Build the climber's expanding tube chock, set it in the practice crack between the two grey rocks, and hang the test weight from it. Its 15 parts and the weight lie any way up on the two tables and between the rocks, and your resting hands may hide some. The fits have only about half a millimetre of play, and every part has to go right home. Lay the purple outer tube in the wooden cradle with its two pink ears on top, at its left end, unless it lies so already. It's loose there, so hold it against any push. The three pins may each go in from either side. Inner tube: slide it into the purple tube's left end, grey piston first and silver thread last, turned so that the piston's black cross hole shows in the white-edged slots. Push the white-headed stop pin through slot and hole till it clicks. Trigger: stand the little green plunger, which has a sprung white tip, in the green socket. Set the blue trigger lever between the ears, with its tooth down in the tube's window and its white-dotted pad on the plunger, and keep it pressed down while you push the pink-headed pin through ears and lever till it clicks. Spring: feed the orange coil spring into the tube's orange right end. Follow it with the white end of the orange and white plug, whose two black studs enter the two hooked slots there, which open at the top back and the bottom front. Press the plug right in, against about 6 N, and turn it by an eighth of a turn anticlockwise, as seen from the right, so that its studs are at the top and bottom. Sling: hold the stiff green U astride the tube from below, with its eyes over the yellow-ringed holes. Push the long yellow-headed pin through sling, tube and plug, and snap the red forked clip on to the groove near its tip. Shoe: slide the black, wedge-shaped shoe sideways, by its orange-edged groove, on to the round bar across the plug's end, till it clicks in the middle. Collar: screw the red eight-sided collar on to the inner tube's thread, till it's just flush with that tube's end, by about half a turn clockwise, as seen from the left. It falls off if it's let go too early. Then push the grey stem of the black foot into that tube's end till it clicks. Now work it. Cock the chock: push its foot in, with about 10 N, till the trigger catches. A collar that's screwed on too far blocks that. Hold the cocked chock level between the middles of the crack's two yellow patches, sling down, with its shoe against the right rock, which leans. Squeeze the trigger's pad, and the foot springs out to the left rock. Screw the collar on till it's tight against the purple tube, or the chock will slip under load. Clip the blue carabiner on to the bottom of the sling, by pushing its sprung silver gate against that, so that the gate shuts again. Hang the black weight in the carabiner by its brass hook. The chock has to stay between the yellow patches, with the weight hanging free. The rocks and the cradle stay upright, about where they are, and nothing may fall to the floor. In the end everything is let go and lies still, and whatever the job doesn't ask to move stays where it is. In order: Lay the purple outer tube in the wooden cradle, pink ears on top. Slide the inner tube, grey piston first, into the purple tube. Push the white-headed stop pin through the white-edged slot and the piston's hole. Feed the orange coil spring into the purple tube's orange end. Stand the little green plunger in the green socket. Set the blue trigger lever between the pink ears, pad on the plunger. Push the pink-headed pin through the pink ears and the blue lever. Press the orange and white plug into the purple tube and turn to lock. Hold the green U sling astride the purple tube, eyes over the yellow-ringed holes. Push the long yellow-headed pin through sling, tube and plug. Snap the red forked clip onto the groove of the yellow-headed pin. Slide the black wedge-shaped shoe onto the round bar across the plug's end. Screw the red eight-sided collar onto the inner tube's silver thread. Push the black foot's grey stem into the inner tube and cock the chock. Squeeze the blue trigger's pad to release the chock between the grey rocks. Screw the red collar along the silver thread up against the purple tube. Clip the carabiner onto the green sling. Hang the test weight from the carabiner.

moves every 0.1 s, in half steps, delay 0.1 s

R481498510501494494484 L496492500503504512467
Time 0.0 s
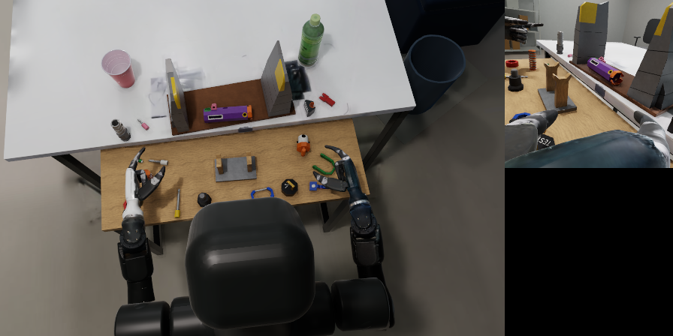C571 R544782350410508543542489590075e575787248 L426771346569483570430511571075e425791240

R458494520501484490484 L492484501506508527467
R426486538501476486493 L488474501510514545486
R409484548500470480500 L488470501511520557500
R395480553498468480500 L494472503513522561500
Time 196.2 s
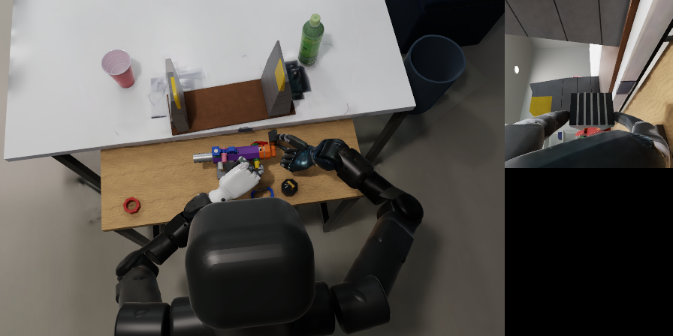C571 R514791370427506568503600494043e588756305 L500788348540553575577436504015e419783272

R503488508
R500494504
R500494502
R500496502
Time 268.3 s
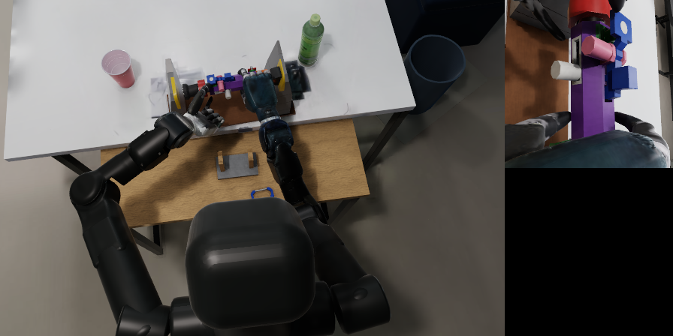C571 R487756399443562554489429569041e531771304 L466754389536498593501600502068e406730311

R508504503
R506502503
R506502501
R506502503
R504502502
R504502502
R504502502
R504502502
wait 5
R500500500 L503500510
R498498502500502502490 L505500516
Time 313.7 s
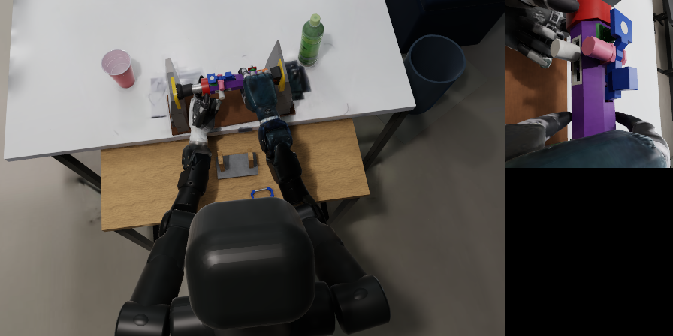C571 R487756400443561555490429570041e531771304 L462758396531411533477527594065e448769299

hold
R500500500500502500526
R502500500500502500526
R502500502500502500517
R500502500500500500506
hold
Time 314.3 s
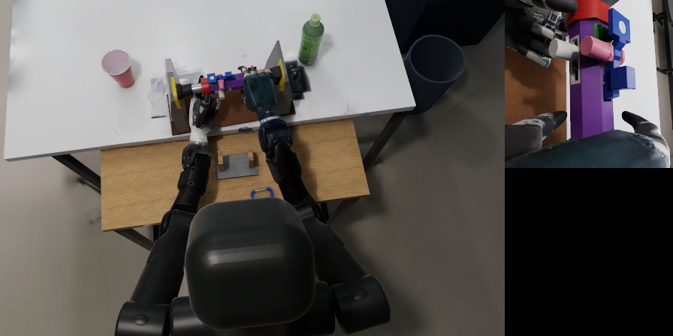C571 R487756400444561555491429569056e531771304 L462758396531411533477526594065e448769299

hold
hold
hold
R502502500
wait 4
R514486483496500500500 L493516493500498502500
R527470468494502497500 L483532486
R532476435490502497500 L496554476499504510500
R532496409484500497500 L515570467498510522500e509512485
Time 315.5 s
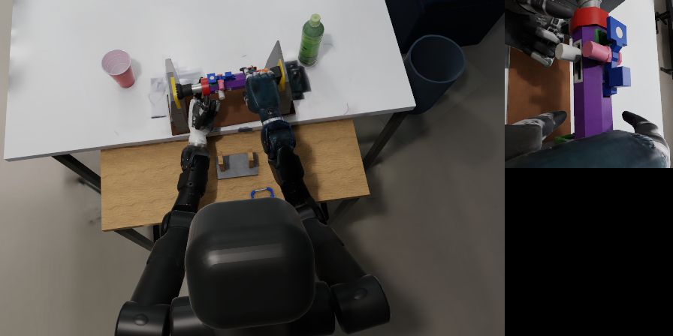C571 R490752395444563553490431572057e532773302 L462760394536412530478524595066e449770298

R522526394478498498500 L531556469501512534500
R518546393476498500500 L535534473504508543500
R514560395474496502500 L543518472510510549500
R511566397472496503500e489538421 L545514472509512553500
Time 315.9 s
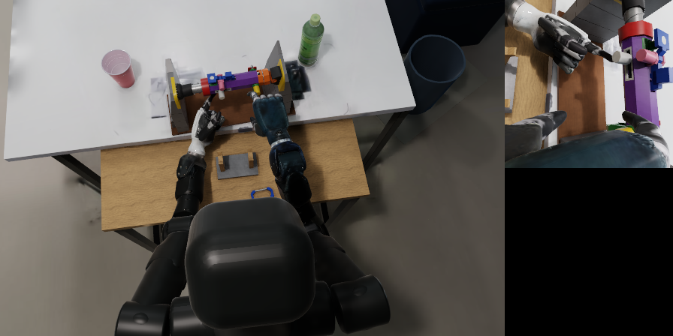C571 R494756376444571543488442581057e534779293 L471769388562425524481516597066e449773295

R511570401470496503500e487534421 L543518474511512557500
R505572402469494505500 L536518475513512557500
R504578408467494505500 L532514479515510560500
R504584410466492503500 L530510481518508562500
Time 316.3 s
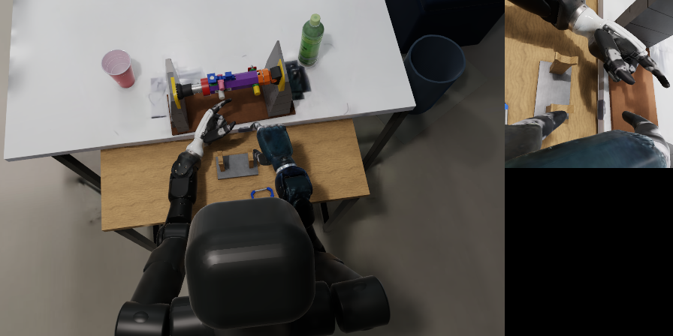C571 R496768357441577527487459590057e533785280 L480771383588455512487501599066e445776292

R505590418464492501500 L526506478523508560500
R507594424464494501500 L524506478523508560500
R506600434464494501500 L520506478527506559500
R503604440462494501500 L518502476531506557500
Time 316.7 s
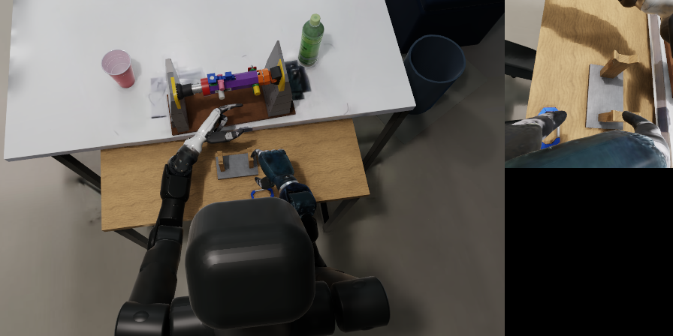C571 R497784343439579506483479596057e535789268 L487773379600496503496482598066e438777290

R506610452464496499500 L517506467533508555500e446496493
R507610463468496499500 L513506463535508553500e443496491
R505588472478498500500 L504514452537510552500
R504566480484500501500 L499514444540512548500
